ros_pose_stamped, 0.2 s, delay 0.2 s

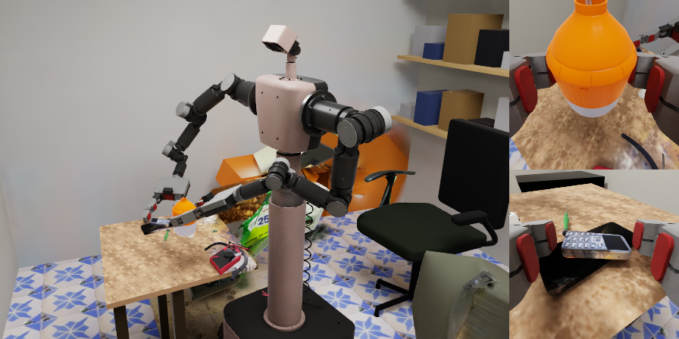R 442 -332 34, 61 71 -34, 76 -65 -2, 106. L 458 -42 174, 51 -72 -47, -83 -56 -3, 73. Base. Camera 1026 1385 912, -50 -80 -34, -85 53 0
right_pose: {position: {x: 0.4422, y: -0.3323, z: 0.0336}, orientation: {x: -0.748, y: -0.335, z: -0.517, w: 0.246}}
right_gripper: {position: 0.1060}
left_pose: {position: {x: 0.4580, y: -0.0420, z: 0.1742}, orientation: {x: 0.754, y: -0.409, z: 0.461, w: 0.229}}
left_gripper: {position: 0.0730}
base: {forward: 0.0000, left: 0.0000, turn_left: 0.000}

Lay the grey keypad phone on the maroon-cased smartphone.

right_pose: {position: {x: 0.4391, y: -0.3296, z: 0.0480}, orientation: {x: -0.748, y: -0.333, z: -0.517, w: 0.249}}
right_gripper: {position: 0.1059}
left_pose: {position: {x: 0.4581, y: -0.0418, z: 0.1743}, orientation: {x: 0.754, y: -0.409, z: 0.461, w: 0.229}}
left_gripper: {position: 0.0716}
